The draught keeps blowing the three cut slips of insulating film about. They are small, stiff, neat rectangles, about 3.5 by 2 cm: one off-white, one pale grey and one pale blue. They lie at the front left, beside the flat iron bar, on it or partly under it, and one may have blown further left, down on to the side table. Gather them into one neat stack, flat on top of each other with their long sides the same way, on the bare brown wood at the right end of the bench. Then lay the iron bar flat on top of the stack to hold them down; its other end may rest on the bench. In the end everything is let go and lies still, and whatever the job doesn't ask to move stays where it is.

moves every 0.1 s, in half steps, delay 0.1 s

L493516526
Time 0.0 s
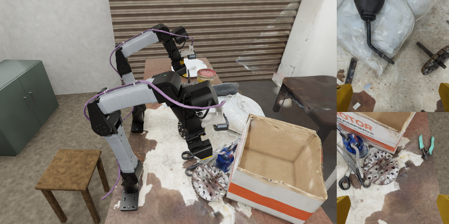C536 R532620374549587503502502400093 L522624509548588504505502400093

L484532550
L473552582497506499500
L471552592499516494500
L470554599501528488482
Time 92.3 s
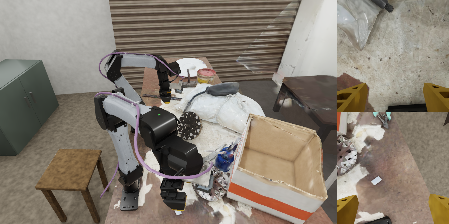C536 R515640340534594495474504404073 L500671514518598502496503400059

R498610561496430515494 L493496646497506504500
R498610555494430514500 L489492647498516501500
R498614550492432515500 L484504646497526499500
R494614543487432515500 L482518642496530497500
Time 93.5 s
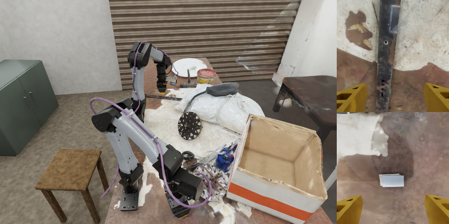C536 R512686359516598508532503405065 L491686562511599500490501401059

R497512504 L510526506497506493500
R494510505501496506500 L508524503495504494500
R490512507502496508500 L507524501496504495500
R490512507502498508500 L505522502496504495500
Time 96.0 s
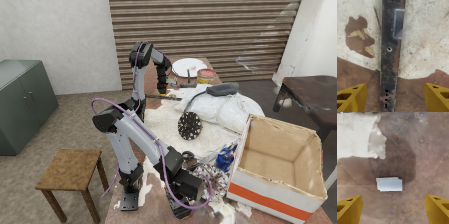C536 R512688359516598507533502406065 L493690564514599499487501401059

L498502496
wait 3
R497516504
R497532504
R497544504
R504544500
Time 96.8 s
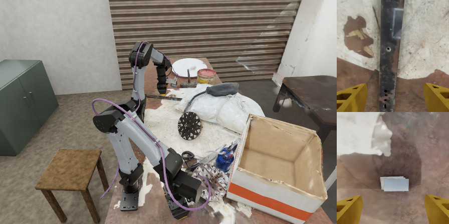C536 R510691360513599509533504406065 L493690563514599499487501401059

R513534496497500493500
R516528492497500493500
R516522492497502493500
R516518492497502493500
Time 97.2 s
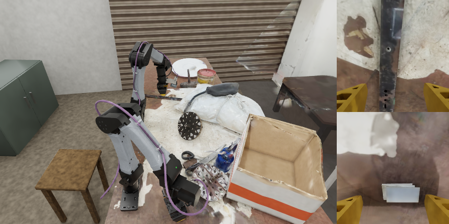C536 R509698361512599509534505406065 L493690563514599499487501401059

R514510493497502493500
R511508495
R505506497
R504504498
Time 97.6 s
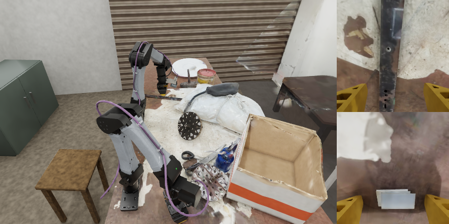C536 R511698360514599508534503406065 L493690563514599499487501401059

R502504499
hold
hold
hold
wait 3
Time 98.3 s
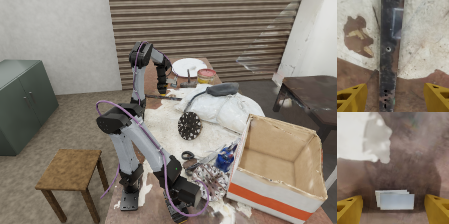C536 R511698360515599508534502406065 L493690563514599499487501401059

hold
hold
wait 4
R498502501501502502495
R499502503501502502495
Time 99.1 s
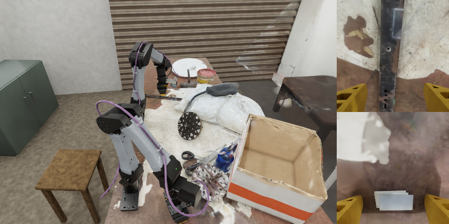C536 R511698360515599507534502406064 L493690563514599499487501401059

R498502501501502502494
R498502501501502502494
R498502501501502502494
R498502501501502502494
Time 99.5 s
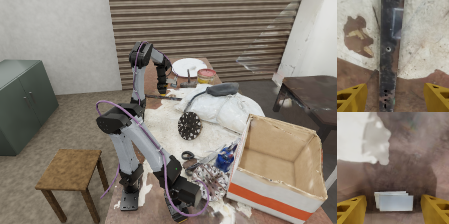C536 R512698360515599507534502406056 L493690563514599499487501401059

R496502502501502502494
R496502502501502502494
R496502500501502502494
R496504500501502502494
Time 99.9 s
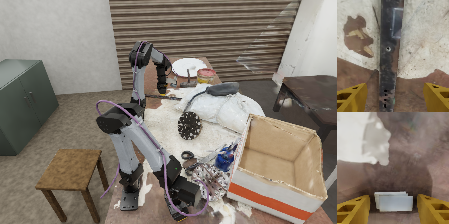C536 R512698360516598508534502406047 L493690563514599499487501401059

R496502500501502502494
R496502500500502504494
R496502500500502504494
R496502500500502504494
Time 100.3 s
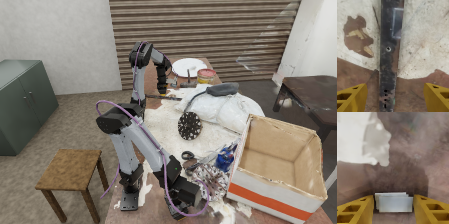C536 R512698360516598508534502406039 L493690563514599499487501401059

R496502500500502504494
R496504500
R496502500
R496502500
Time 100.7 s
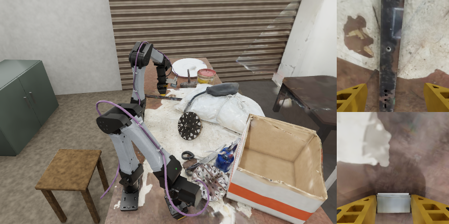C536 R512698360516598508534502406034 L493690563514599499487501401059

R496502500
R496502500501502502523
R496502500501502502523
R496502500501502502514
R492504506
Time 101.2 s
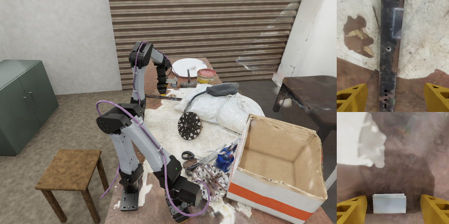C536 R513698359517598506534500406056 L493690563514599499487501401059

R492504506
R492504506
R492504506
R492504506
R492504506
R492504506
R492504506
R492504506
R492504506
R492504506
R492504506
R492504506
R492504506
R492504506
R492504506
R491478504
R491450504
R493414499
R504376489
R509346478502518490512
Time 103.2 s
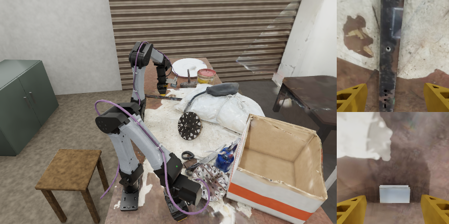C536 R512693360514599507534502406057 L493690563514599499487501401059

R500338478505532487512
R491336473510548484516 L494518505500504500500
R492336475513556480510 L487536511500508500500
R499336470513560476514 L484550517502512499500
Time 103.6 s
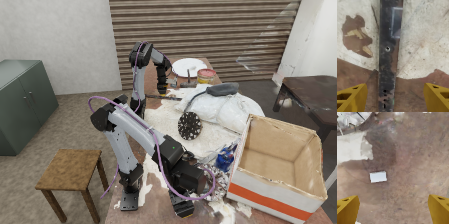C536 R515670352523597502519497402075 L492691563513599497487499401059

R501338466514560473509 L484552528505514497500
R503338461510562471510 L495542536511512495500
R508344456508562470506 L500534538513512494500
R509362455509558473500 L505526533513510494500
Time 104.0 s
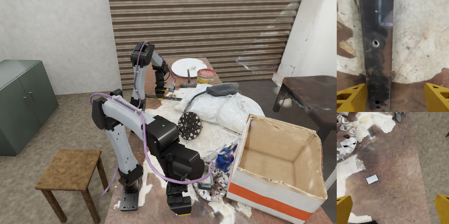C536 R517646343535593493489496401090 L489698562511599493483495402059

R510376453507554474500 L505530529511506495500
R508394456507548477500 L504530527511504495500
R506404462504542480500 L505528524509502496500
R501420470504528485500 L504524522509502496500
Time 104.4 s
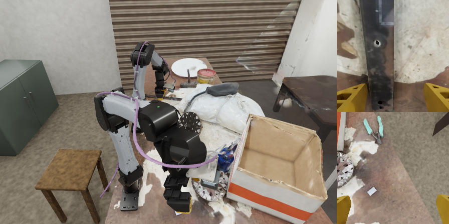C536 R520628334542589483464499407092 L489699563512599493480496402059

R499432474502518490500 L504520522509502496500
R493454486502510495500 L504520522509502496500
R491468495502506495500 L505520524509502496500
R490478503500504496500 L505520524509502496500
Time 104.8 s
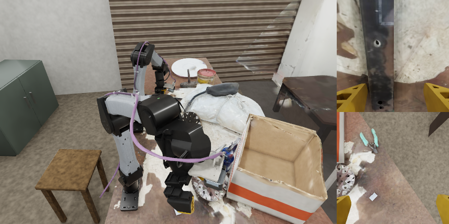C536 R521621329543588480456502410092 L489699563512599493480496402059

R490476503499504494500 L505520524509502496500
R494474501498504492500 L504520522509502496500
R496474500498504492500 L505520524509502496500
R496474500497504493500 L504520522509502496500
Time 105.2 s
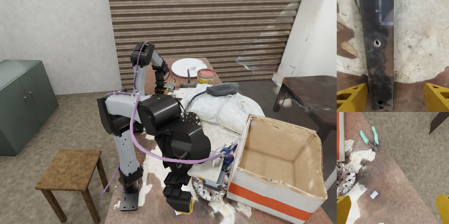C536 R521621330542589481456502410092 L489699563512599493480496402059

R496474500497502493500 L504520522509502496500
R496474500497502493500 L505520524509502496500
R496474500497502493500 L504520522509502496500
R497474499497502493500 L504520522509502496500
R496472497497502493500 L504520522509502496500
R496472497496502491500 L504520522509502496500
R496474497496502491500 L505520524509502496500
R497474499496502491500 L505520524509502496500
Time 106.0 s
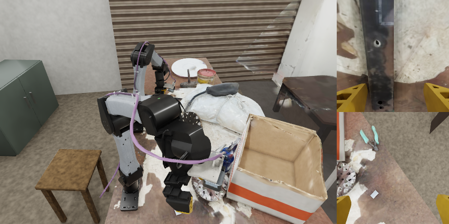C536 R521621330542589482455503411092 L489699563512599493480496402059

R497474499496502491500 L505520524509502496500
R496474500496502491500 L507512528511502495516
R496474500496502491500 L509502533514502493516
R497474499496502491500 L509504533514502493509
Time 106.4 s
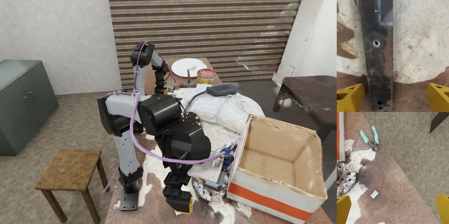C536 R521621330542589482455503411092 L489699563512599494480496402070

R497474499496502491500 L508500530513502494500
R496474500496502491500 L506506526511502495500
R497474499496502491500 L505512524511502495500
R497474499496502491500 L504518522509502496500
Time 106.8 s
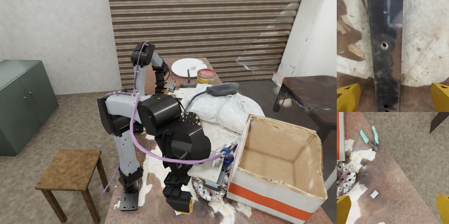C536 R521621330542589482455503411092 L489700565513599496480499402075

R497474499496502491500 L503520521509502496500
R497474499496502491500 L504512518507500497500
R496474500496502491500 L503510514504500498500
R497474499496502491500 L502510513
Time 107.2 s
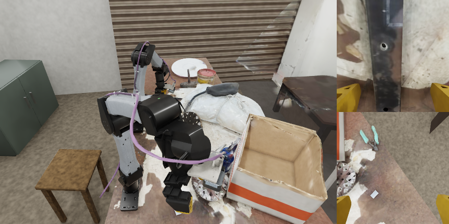C536 R521621329542589481455503411092 L489701565513599496480499402075

R498476501497502493500 L503510516
R499478503497500493500 L503510516
R499480503497500493500 L503510516
R498484505499500494500 L503510516
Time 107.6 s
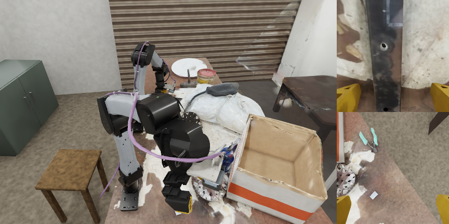C536 R520620329543588480455502411092 L489701565513599496480499402075

R498484505 L503510516
R498484505 L503510516
R498484505 L503510516
R498484505 L503510516
R498484505 L503510516
R498488505 L503510516
R498492505 L503510516
